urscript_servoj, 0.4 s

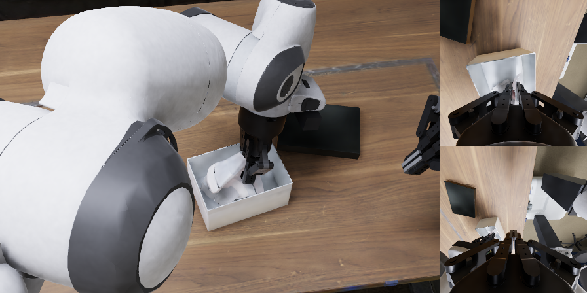R joints 30 -35 -45 -150 1 120 35, 370 -280 258, 0 43 -90, -100 1 0, 1. L joints -22 34 -13 -100 9 116 3, 493 -75 82, -23 17 -96, -97 -7 22, 8. Camera 15 45 879, 56 -8 -83, -14 -99 0
servoj([0.5151, -0.6043, -0.7882, -2.6150, 0.0216, 2.0872, 0.6190]) # right
rq_move(251) # right
servoj([-0.3895, 0.5963, -0.2266, -1.7395, 0.1578, 2.0243, 0.0461]) # left
rq_move(230) # left

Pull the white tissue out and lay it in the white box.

servoj([0.5151, -0.6043, -0.7870, -2.6150, 0.0216, 2.0872, 0.6190]) # right
rq_move(255) # right
servoj([-0.4027, 0.6472, -0.2215, -1.7179, 0.1682, 2.0712, 0.0321]) # left
rq_move(255) # left
